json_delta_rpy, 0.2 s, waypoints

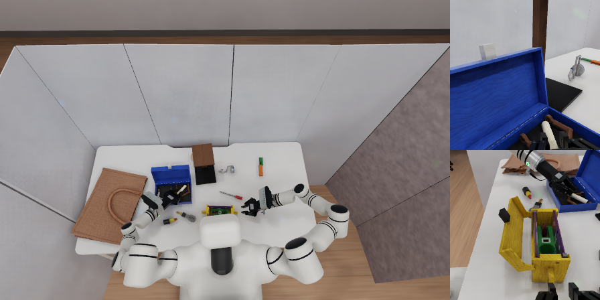R 284 -118 83, 2 72 -70, 100 -2 0, 21. L 397 219 38, 72 -54 -44, -60 -80 0, 22. Camera -106 12 1395, 49 -3 -87, -3 -100 2

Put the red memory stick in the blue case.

{"right": {"position": {"x": -0.3, "y": 0.0, "z": -0.1}}, "left": {"position": {"x": 0.1, "y": -0.2, "z": -0.1}, "rotation": {"roll": 0.0, "pitch": 0.0, "yaw": -0.1}, "grip": 0.45}}
